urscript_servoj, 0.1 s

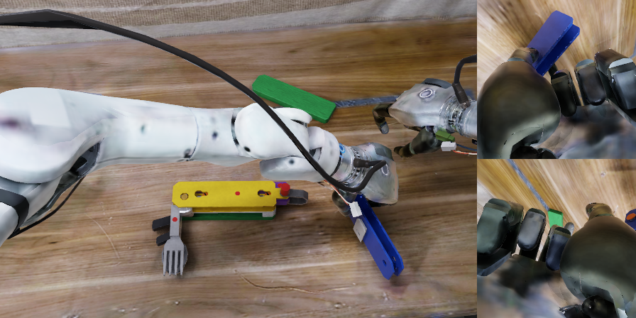R joints -53 -67 6 -111 -30 14 31, 540 -310 143, 20 6 -98, -94 -28 -21, 29, tips -11 -139 245, -9 -177 245, 5 -144 145, 30 -140 147, 46 -147 132. L joints -44 6 119 -82 23 -9 -6, 446 -236 88, 27 3 -96, 21 -98 2, 19, tips -44 149 232, -43 179 230, -22 150 141, 1 149 140, 15 160 128. Camera 29 42 881, 57 -9 -82, -15 -99 0
servoj([-0.9284, -1.1686, 0.1081, -1.9432, -0.5299, 0.2440, 0.5367]) # right
rq_move(176) # right
set_thumb([-0.011, -0.139, 0.245]) # right
set_index([-0.009, -0.177, 0.245]) # right
set_middle([0.005, -0.144, 0.145]) # right
set_ring([0.030, -0.140, 0.147]) # right
set_little([0.046, -0.147, 0.132]) # right
servoj([-0.7603, 0.1049, 2.0837, -1.4231, 0.4098, -0.1578, -0.1091]) # left
rq_move(203) # left
set_thumb([-0.044, 0.149, 0.232]) # left
set_index([-0.043, 0.179, 0.230]) # left
set_middle([-0.022, 0.150, 0.141]) # left
set_ring([0.001, 0.149, 0.140]) # left
set_little([0.015, 0.160, 0.128]) # left

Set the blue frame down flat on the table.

rq_move(170) # right
set_index([-0.009, -0.176, 0.245]) # right
servoj([-0.7362, 0.0866, 2.0932, -1.3892, 0.4190, -0.1612, -0.0964]) # left
rq_move(255) # left
